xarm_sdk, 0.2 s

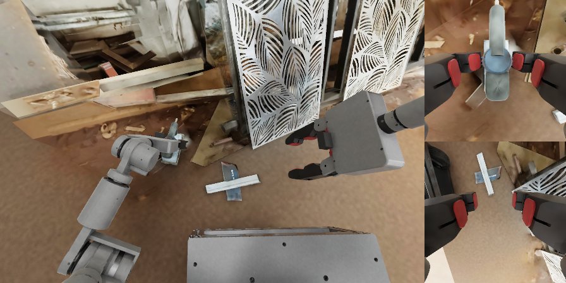R 416 -108 346, 2 21 -98, 100 -9 0, 106. L 587 397 72, 37 -9 -92, -23 -97 0, 42. Camera 261 199 941, 35 -2 -94, -2 -100 2
right.set_servo_cartesian([415.8, -108.3, 345.9, 179.8, -11.9, 84.9])
right.set_gripper_position(847)
left.set_servo_cartesian([586.7, 397.2, 71.6, 179.9, -22.7, -13.3])
left.set_gripper_position(340)

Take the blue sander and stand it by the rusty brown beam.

right.set_servo_cartesian([413.1, -106.7, 344.2, 180.1, -11.9, 85.3])
left.set_servo_cartesian([586.8, 396.8, 71.3, 179.9, -22.8, -13.3])
left.set_gripper_position(255)
